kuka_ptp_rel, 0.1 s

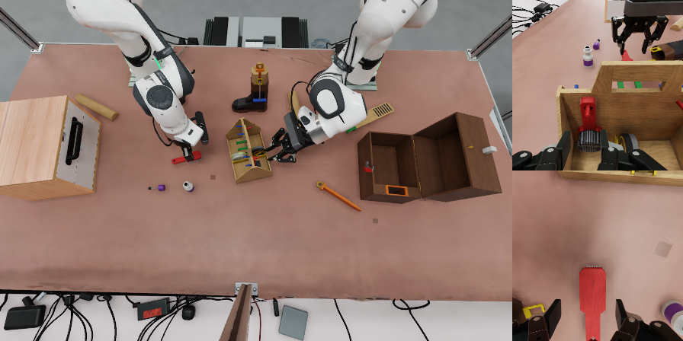R joints 26 18 6 -129 -8 145 -70, 461 -250 82, 1 -4 -100, 95 30 -1, 64. L joints -20 22 -18 -121 -98 155 131, 504 78 155, 19 -76 -62, -97 -24 0, 36. Camera 836 32 936, -32 -1 -95, -2 100 0

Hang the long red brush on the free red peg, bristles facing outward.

R: PTP_REL {A1 -0.01, A2 0.01, A3 0.00, A4 0.03, A5 0.02, A6 0.07, A7 0.05}
R: GRIP(64.5)
L: GRIP(35.9)
